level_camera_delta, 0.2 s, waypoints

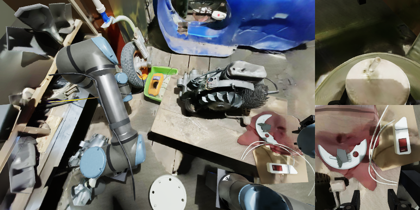R 496 596 79, -1 100 2, -19 1 -98, 42. L -487 901 603, -59 69 42, 57 0 82, 69. Camera 850, -10 92 38, 99 11 0

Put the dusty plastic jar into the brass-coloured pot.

R500500500500500500499 L499516514501517503460
